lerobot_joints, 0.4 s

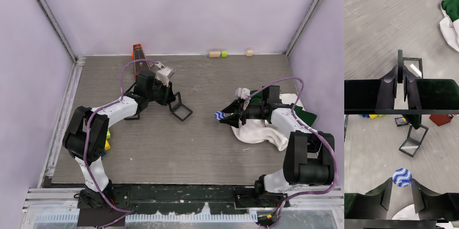R joints -4 85 47 -22 -72 -58, 299 -174 130, 23 94 -27, 97 -24 -1, 42. L joints -26 104 65 6 21 -3, 411 34 108, 54 -67 -51, -66 -72 24, 10. Camera -168 9 951, 50 3 -87, 0 -100 -3
{"right_j1.pos": -4.1, "right_j2.pos": 85.1, "right_j3.pos": 46.8, "right_j4.pos": -21.7, "right_j5.pos": -71.8, "right_j6.pos": -58.0, "right_grip.pos": 49, "left_j1.pos": -25.9, "left_j2.pos": 104.3, "left_j3.pos": 65.3, "left_j4.pos": 5.9, "left_j5.pos": 21.2, "left_j6.pos": -2.8, "left_grip.pos": 12}

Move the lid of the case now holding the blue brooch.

{"right_j1.pos": -4.1, "right_j2.pos": 85.1, "right_j3.pos": 46.8, "right_j4.pos": -21.7, "right_j5.pos": -71.8, "right_j6.pos": -58.0, "right_grip.pos": 44, "left_j1.pos": -29.3, "left_j2.pos": 89.2, "left_j3.pos": 49.4, "left_j4.pos": 12.5, "left_j5.pos": 18.6, "left_j6.pos": -5.8, "left_grip.pos": 5}
